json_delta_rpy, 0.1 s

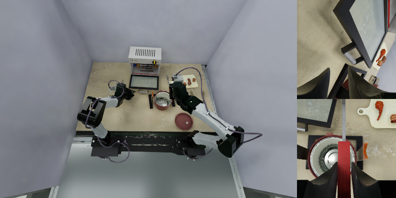R 302 -150 233, 84 12 -52, 14 -99 0, 18. L 382 131 66, 72 -29 -63, 50 -42 76, 28. Camera -156 20 979, 47 -1 -88, 1 -100 2

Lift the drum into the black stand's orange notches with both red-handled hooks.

{"right": {"grip": 0.00}, "left": {"position": {"x": -0.9, "y": 7.8, "z": 1.9}, "rotation": {"roll": 3.1, "pitch": -1.3, "yaw": -1.9}}}
